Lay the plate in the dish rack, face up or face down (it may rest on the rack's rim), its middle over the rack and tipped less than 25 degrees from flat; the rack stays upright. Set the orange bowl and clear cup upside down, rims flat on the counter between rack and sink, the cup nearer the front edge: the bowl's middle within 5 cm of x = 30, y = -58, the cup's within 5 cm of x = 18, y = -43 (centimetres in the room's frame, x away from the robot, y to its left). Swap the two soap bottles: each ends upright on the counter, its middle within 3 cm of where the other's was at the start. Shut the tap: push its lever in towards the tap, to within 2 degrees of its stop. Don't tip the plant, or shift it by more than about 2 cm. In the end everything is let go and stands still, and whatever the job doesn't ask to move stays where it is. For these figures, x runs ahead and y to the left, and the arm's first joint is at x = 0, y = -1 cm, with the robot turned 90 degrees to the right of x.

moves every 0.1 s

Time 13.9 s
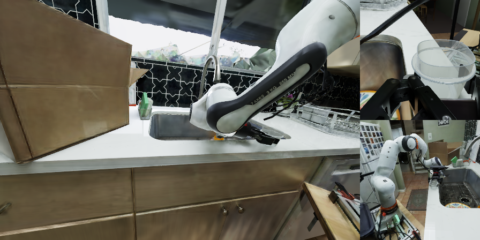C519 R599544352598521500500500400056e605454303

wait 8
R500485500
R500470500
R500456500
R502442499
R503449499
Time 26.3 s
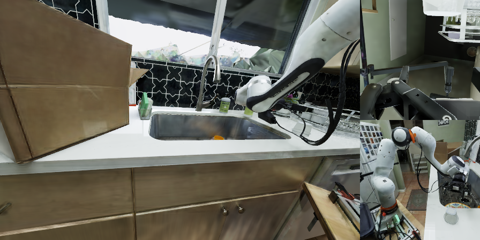C519 R664518392598508481518505598081e619447310

R436536509472487513460
R425541509468486514460
R422543509466486514468
R423544510465486513478
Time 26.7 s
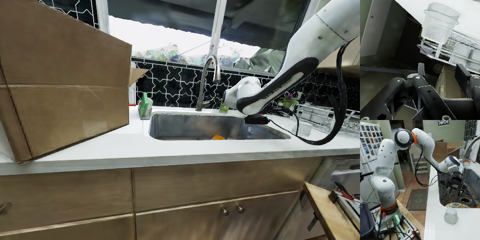C519 R644528394598518495499537593042e615449309

R424546511465485511487
R424547511465484511500
R425550510464484510500
R427553509463485511500
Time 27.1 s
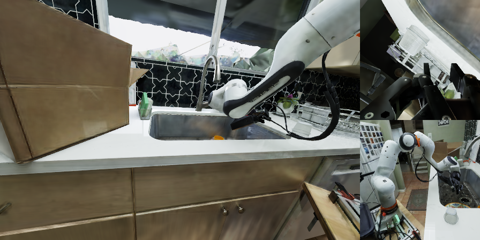C519 R622540397596529506476565572034e609454311

R429557508463486511500
R432562508462487512500
R434565508463487513500
R436568507463486514500
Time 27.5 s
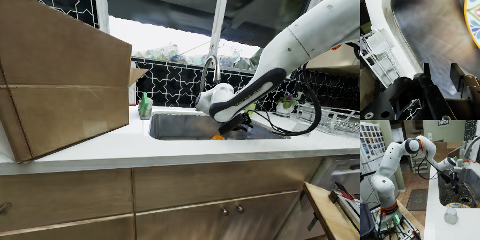C519 R602555398590542509457582538034e604462314

R438570507466486515500
R439571506468487516500
R444571506474489517500
R448572507479490518500
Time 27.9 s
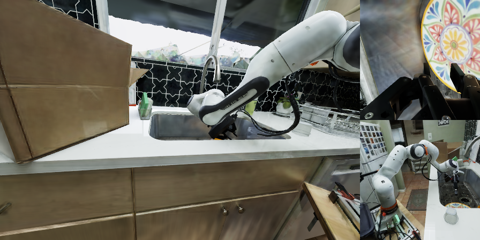C519 R585572399580559508441580506034e601470320

R455571507486494519500
R461569507490498520500
R474551504494501514500
R485534501496502509500
